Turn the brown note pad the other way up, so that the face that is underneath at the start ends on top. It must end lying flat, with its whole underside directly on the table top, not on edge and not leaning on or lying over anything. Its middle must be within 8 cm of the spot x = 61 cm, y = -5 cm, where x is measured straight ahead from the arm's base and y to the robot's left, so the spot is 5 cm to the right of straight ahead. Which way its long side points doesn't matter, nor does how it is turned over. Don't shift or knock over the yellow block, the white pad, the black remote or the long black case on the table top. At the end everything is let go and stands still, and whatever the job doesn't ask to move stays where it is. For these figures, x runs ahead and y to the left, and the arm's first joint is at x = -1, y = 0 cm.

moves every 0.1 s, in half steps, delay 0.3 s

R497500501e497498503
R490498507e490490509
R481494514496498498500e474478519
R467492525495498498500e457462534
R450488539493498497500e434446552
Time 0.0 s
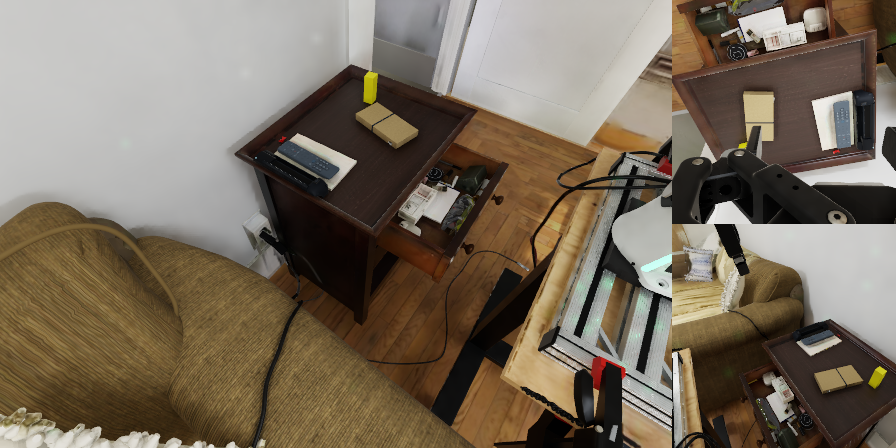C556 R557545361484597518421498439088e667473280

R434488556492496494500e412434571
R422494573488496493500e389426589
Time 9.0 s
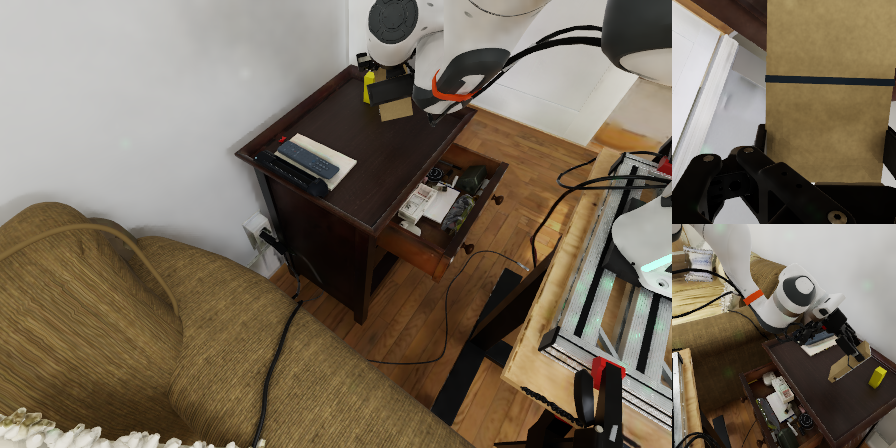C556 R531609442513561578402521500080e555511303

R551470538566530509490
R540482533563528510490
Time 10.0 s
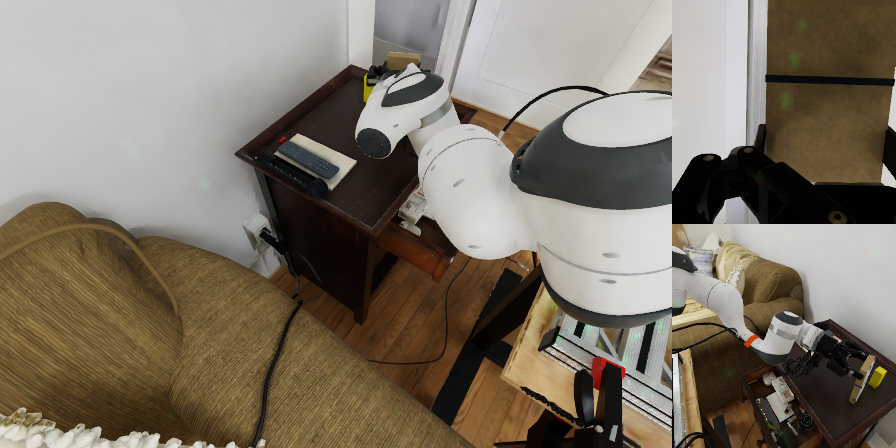C556 R540614448529512595404503528080e557561287

R503520458499512506490
R496526435497512507490e489432486
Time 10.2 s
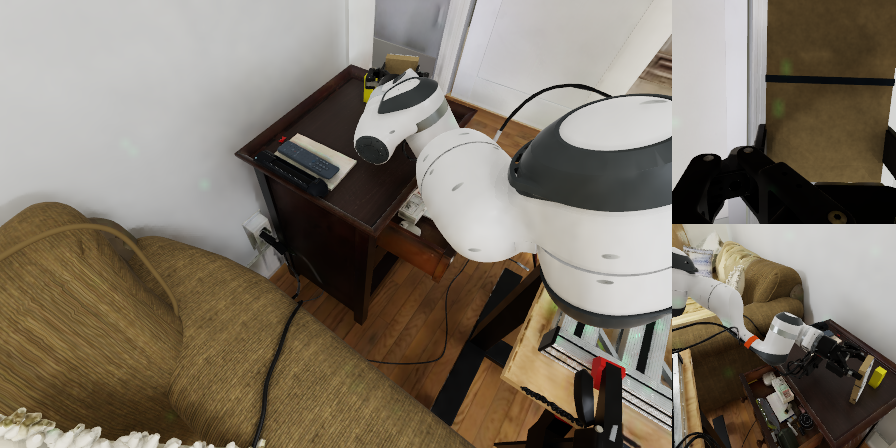C556 R539614447528508596404503528080e557561287

R487534416495510507490e491422476
R481542398487510510490
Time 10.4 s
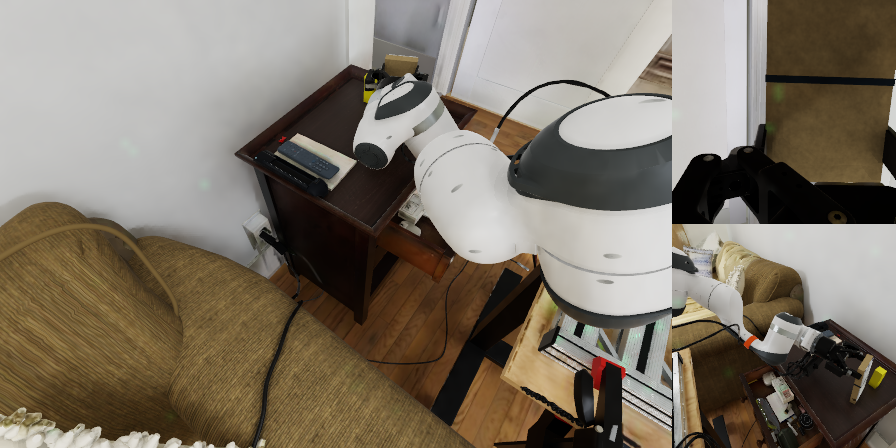C556 R539614446529506595404502529080e557561286

R478548390479510513490
R488542414479510513490
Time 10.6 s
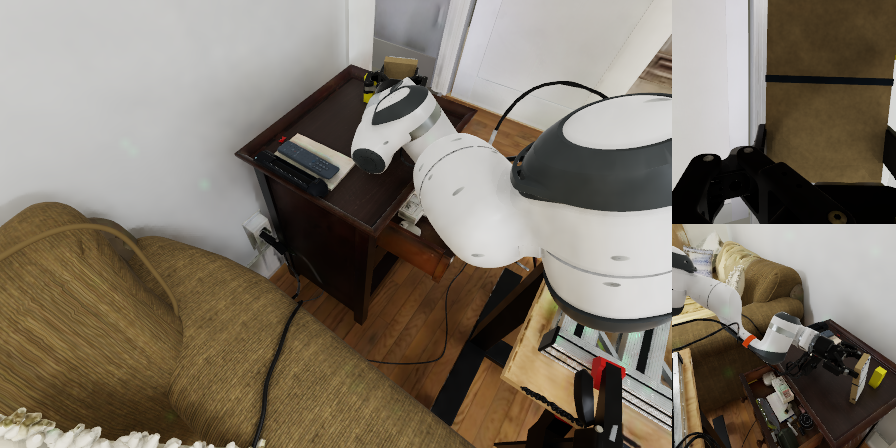C556 R538615444529504596404502529080e558560285

R494542419469512515490e482378501
R502538420460512517490e482358512
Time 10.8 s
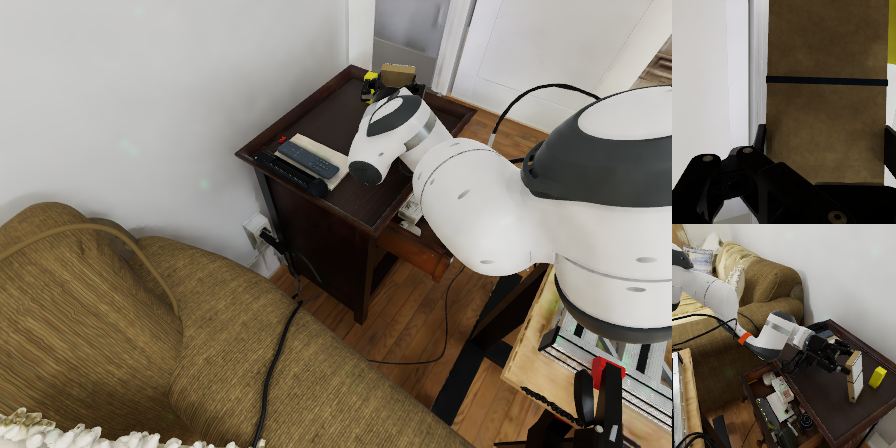C556 R535618436529506596404502529080e558555282

R509526434462514516490
R509530430455514518490
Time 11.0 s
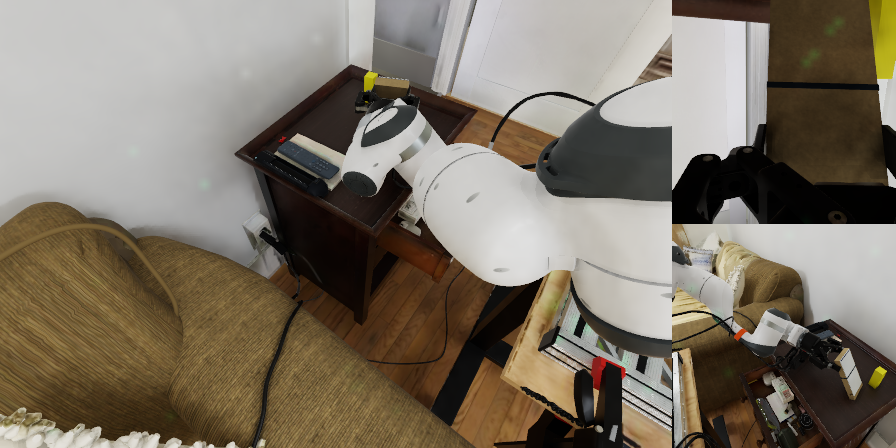C556 R532621431528510596404502528080e558552280

R507538424451514518490
R512536433454514515490
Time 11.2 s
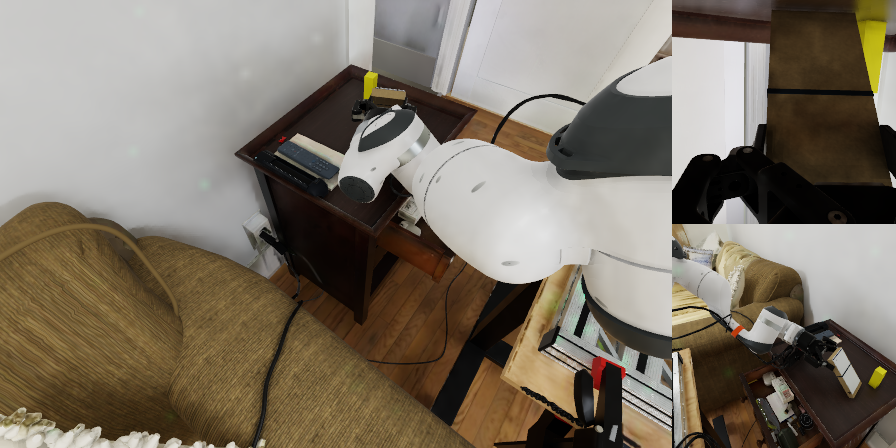C556 R530624426527516595404502527080e557547279

R512546438448512514490
R515554441443512516490
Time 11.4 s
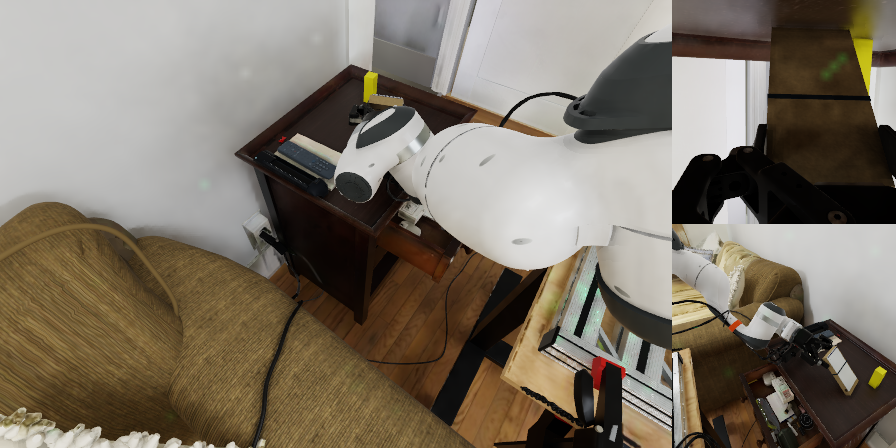C556 R528626422527525593404500528080e557541280

R515570445435512519490
R515578445429512522490
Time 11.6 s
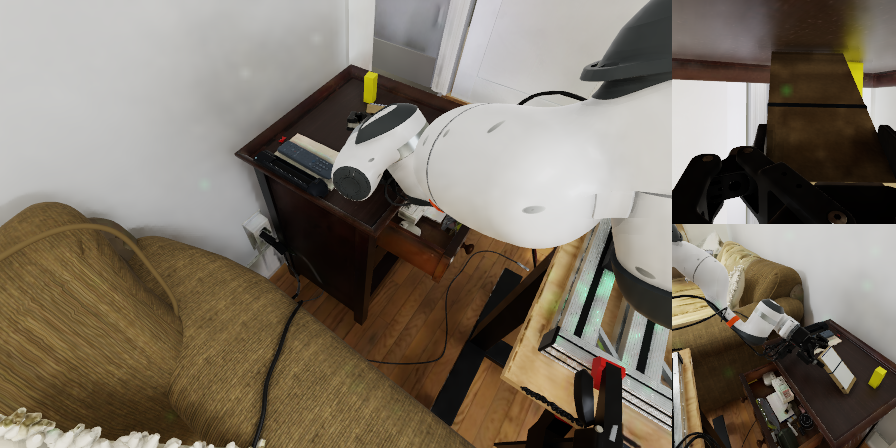C556 R527629418526533590404499528080e556535281

R517574455431514522490
R519562462434514521490
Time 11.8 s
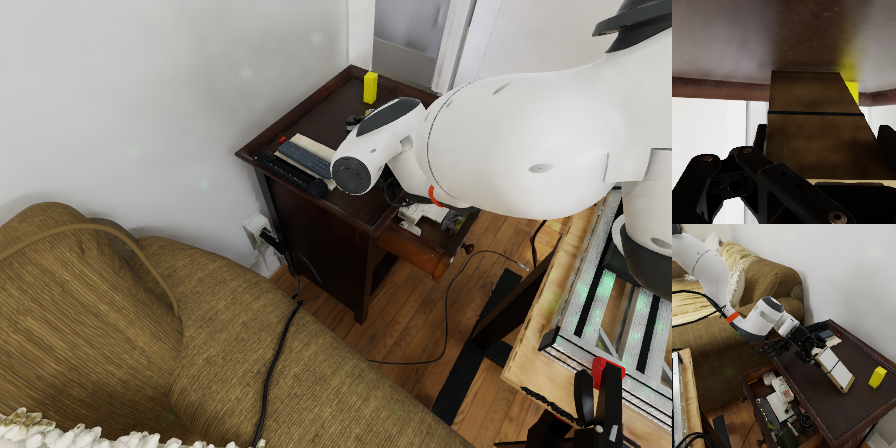C556 R526632415525543587404500528081e556529284

R519544471447512516490
R519528476460512511490
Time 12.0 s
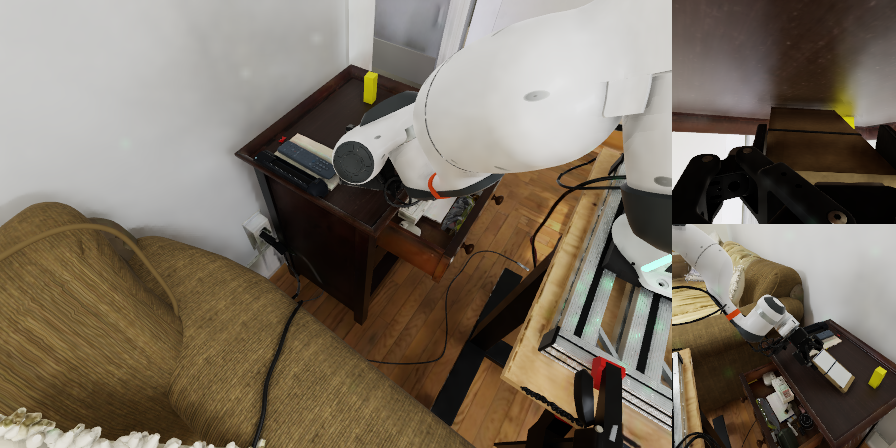C556 R525639412523556579404500528081e554523290

R519512478473510506490
R519502478483508504490
